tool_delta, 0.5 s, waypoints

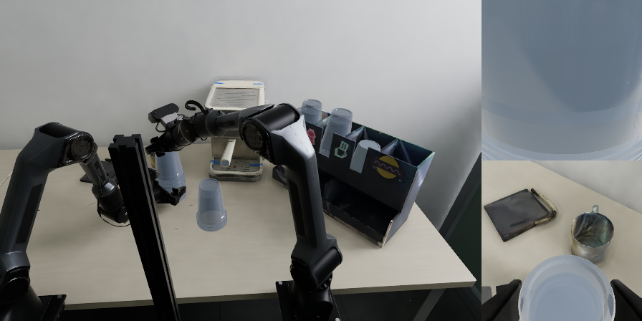R -227 470 771, -54 60 60, 74 0 67, 62. L -230 624 769, 45 31 84, 88 0 -47, 89. Camera 664, 0 56 83, 100 0 0

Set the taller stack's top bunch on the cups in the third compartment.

R566511449498499502460 L501501500500500500460
